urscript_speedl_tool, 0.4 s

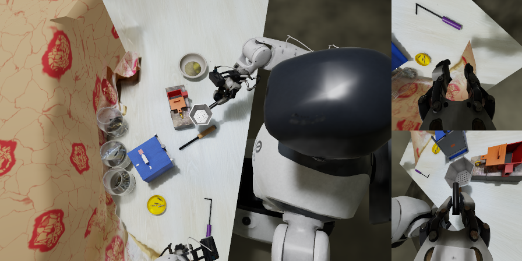R 95 1034 420, -56 59 -58, -42 41 81, 17. L -31 1002 -165, 17 98 5, 32 0 -95, 32. Camera 1206, 0 96 27, 100 0 0

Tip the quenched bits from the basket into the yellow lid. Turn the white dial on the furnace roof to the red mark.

speedl(in_tool([-0.002, 0.086, -0.084, -0.14, 0.12, 0.24]), a=5) # right
rq_move(255) # right
speedl(in_tool([0.000, 0.000, 0.000, 0.00, 0.00, 0.00]), a=5) # left
rq_move(186) # left
